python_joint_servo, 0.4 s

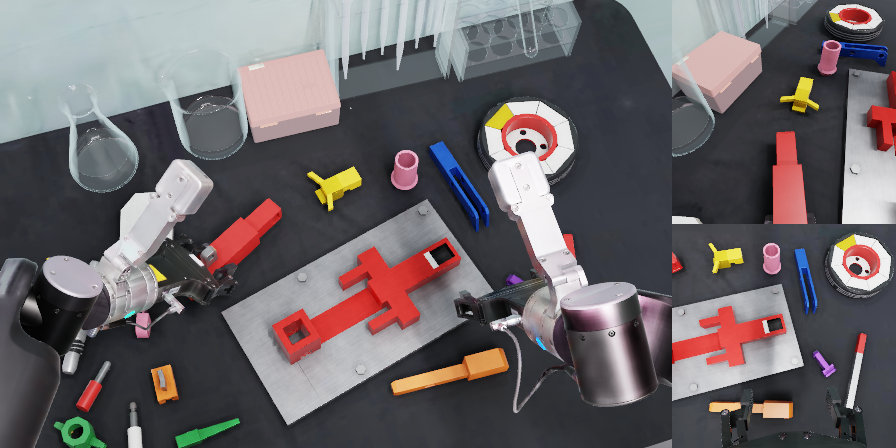R joints 52 55 -63 -124 123 29 -79, 421 -165 156, 54 3 -84, 8 -100 2, 69. L joints -55 33 67 -58 -37 23 -37, 575 122 32, 38 -58 -72, -84 -55 0, 30. Camera 93 86 1089, 42 -10 -90, -23 -97 0
right.servo_j([0.902, 0.954, -1.094, -2.162, 2.153, 0.513, -1.377])
right.gripper.move(0.069)
left.servo_j([-0.953, 0.570, 1.173, -1.006, -0.640, 0.393, -0.642])
left.gripper.move(0.030)

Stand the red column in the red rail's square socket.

left.servo_j([-0.981, 0.609, 1.156, -1.083, -0.654, 0.447, -0.641])
left.gripper.move(0.000)
